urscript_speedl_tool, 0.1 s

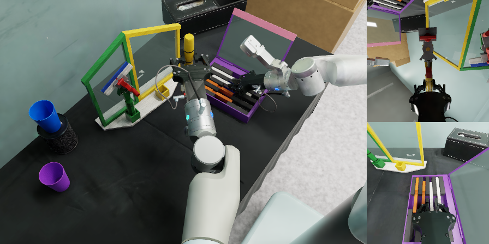R 163 791 622, -61 66 44, 59 1 81, 19. L 13 553 520, -14 -9 99, -99 0 -14, 22. Camera 840, 0 86 52, 100 0 0

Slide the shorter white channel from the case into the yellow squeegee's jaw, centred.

speedl(in_tool([-0.007, 0.000, 0.008, -0.02, 0.04, -0.01]), a=5) # right
rq_move(255) # right
speedl(in_tool([0.000, 0.000, 0.000, 0.00, 0.00, 0.00]), a=5) # left
rq_move(255) # left
